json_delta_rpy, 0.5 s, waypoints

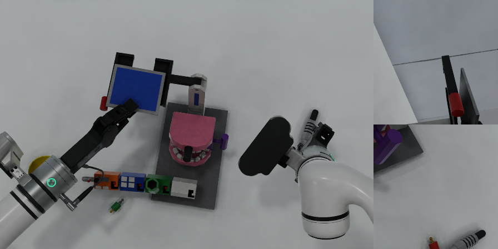R 404 -195 68, 53 -15 -84, 65 -56 51, 29. L 412 112 182, 74 -67 -5, -1 -9 100, 3. Camera 91 13 1029, 33 1 -94, 3 -100 0

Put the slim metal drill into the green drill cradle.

{"right": {"position": {"x": -0.4, "y": -0.3, "z": -5.1}, "rotation": {"roll": -0.2, "pitch": 0.1, "yaw": 0.7}, "grip": 0.48}, "left": {"position": {"x": 0.1, "y": -0.1, "z": 0.1}, "grip": 0.00}}
